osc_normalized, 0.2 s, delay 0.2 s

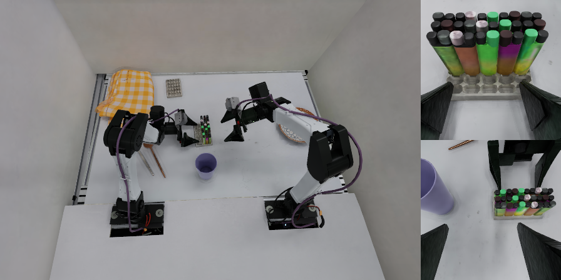R 292 -47 155, -10 91 -40, 99 9 -5, 87. L 360 74 27, 9 -98 -16, -100 -9 0, 90. Camera -153 38 917, 47 -3 -88, -4 -100 2

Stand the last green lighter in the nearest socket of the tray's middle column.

[0.004, -0.008, -0.003, 0.001, -0.001, -0.009, -0.88, 0.000, 0.003, 0.000, 0.000, 0.000, 0.000, -0.87]
